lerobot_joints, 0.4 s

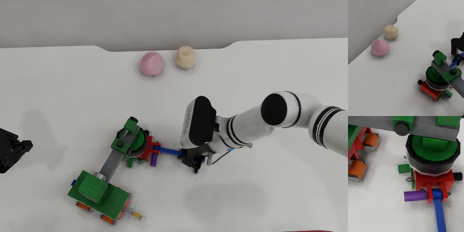R joints 58 112 -148 -32 109 37 -67, 380 0 19, 11 48 -87, 98 -21 0, 10. L joints -11 -64 113 70 57 59 -94, 348 299 190, 32 -59 -74, -88 -48 0, 0. Camera 95 37 796, 45 -2 -90, -5 -100 0
{"right_j1.pos": 58.4, "right_j2.pos": 111.7, "right_j3.pos": -148.2, "right_j4.pos": -32.1, "right_j5.pos": 108.7, "right_j6.pos": 37.4, "right_j7.pos": -66.8, "right_grip.pos": 16, "left_j1.pos": -11.2, "left_j2.pos": -63.8, "left_j3.pos": 113.3, "left_j4.pos": 69.6, "left_j5.pos": 56.6, "left_j6.pos": 59.4, "left_j7.pos": -94.4, "left_grip.pos": 0}

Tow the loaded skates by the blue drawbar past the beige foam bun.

{"right_j1.pos": 63.3, "right_j2.pos": 110.6, "right_j3.pos": -149.9, "right_j4.pos": -29.9, "right_j5.pos": 107.4, "right_j6.pos": 42.9, "right_j7.pos": -64.6, "right_grip.pos": 0, "left_j1.pos": -11.2, "left_j2.pos": -63.8, "left_j3.pos": 113.3, "left_j4.pos": 69.6, "left_j5.pos": 56.6, "left_j6.pos": 59.4, "left_j7.pos": -94.4, "left_grip.pos": 0}
